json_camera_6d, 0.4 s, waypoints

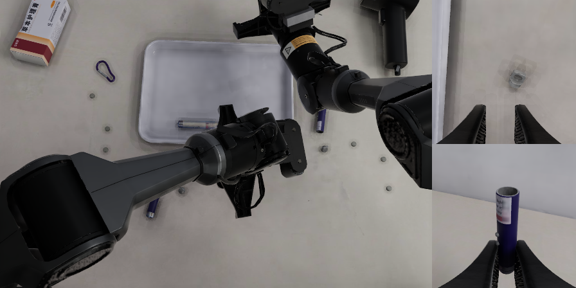R 81 -264 898, -37 -80 48, 93 -35 14, 12. L 18 38 845, -13 20 97, 15 97 -18, 19. Camera 856, 1 -33 -94
{"right": {"position": [0.081, -0.264, 0.898], "rotation": [-0.055, -0.496, -0.867, 0.926, -0.349, 0.141], "gripper": 0.012}, "left": {"position": [0.018, 0.038, 0.845], "rotation": [0.979, -0.124, 0.161, 0.153, 0.972, -0.178], "gripper": 0.019}}

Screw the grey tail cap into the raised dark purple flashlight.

{"right": {"position": [0.080, -0.267, 0.896], "rotation": [-0.053, -0.494, -0.868, 0.927, -0.348, 0.141], "gripper": 0.007}, "left": {"position": [0.033, 0.047, 0.856], "rotation": [0.937, 0.280, 0.207, -0.229, 0.943, -0.241], "gripper": 0.022}}
